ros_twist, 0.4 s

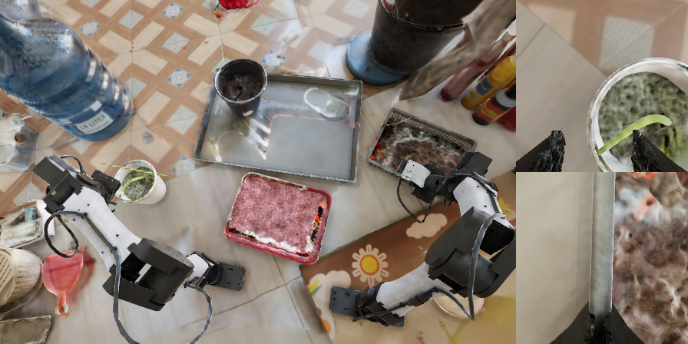R 396 -332 27, 38 34 -86, 91 -33 27, 6. L 159 539 186, 21 36 -91, 95 -28 10, 44. Camera 51 19 891, 32 14 -94, 19 -98 -9

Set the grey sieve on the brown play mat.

right_twist: {linear: {x: 0.003, y: 0.000, z: -0.012}, angular: {x: 0.00, y: 0.00, z: 0.00}}
right_gripper: {position: 0.000}
left_twist: {linear: {x: 0.000, y: 0.000, z: 0.000}, angular: {x: 0.00, y: 0.00, z: 0.00}}
left_gripper: {position: 0.044}
